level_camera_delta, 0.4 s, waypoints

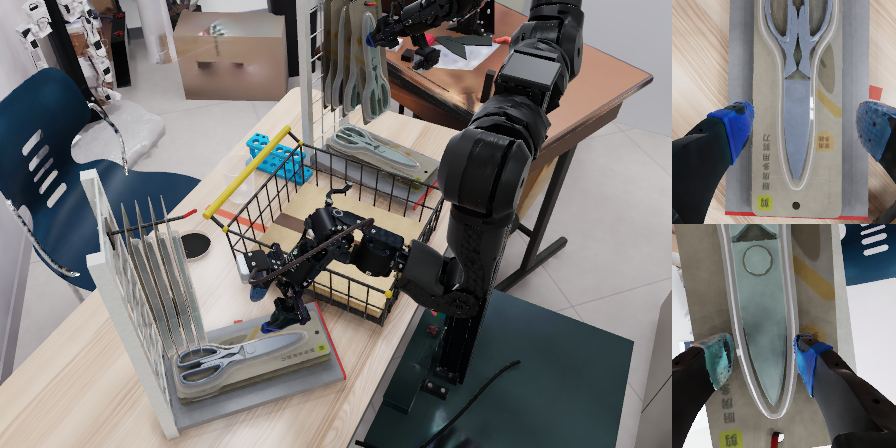R 82 619 1121, -64 62 46, -64 -11 -76, 36. L -123 810 574, -59 78 -22, -34 1 94, 62. Camera 965, 0 72 69, 100 0 0

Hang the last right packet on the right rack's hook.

R487506513509490512478 L504493500500500499501
